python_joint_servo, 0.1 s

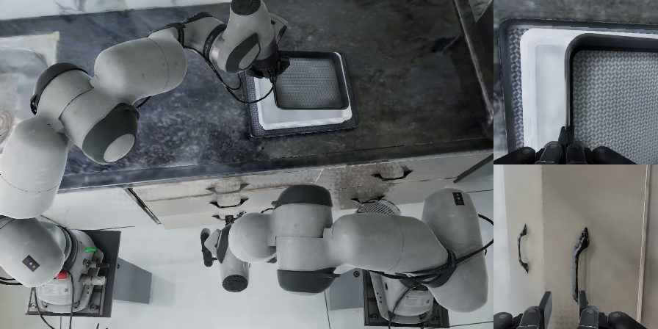R joints 92 65 -8 -107 -88 147 75, 156 27 -199, 64 9 -77, 76 11 64, 30. L joints -41 42 -4 -85 -9 137 -47, 527 -90 132, 2 -23 -97, 14 -96 23, 3. Camera -148 -22 1326, 32 0 -95, 3 -100 1
right.servo_j([1.599, 1.133, -0.132, -1.865, -1.529, 2.571, 1.314])
right.gripper.move(0.030)
left.servo_j([-0.708, 0.739, -0.078, -1.480, -0.155, 2.387, -0.814])
left.gripper.move(0.003)

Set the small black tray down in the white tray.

left.servo_j([-0.692, 0.744, -0.095, -1.571, -0.171, 2.500, -0.777])
left.gripper.move(0.000)
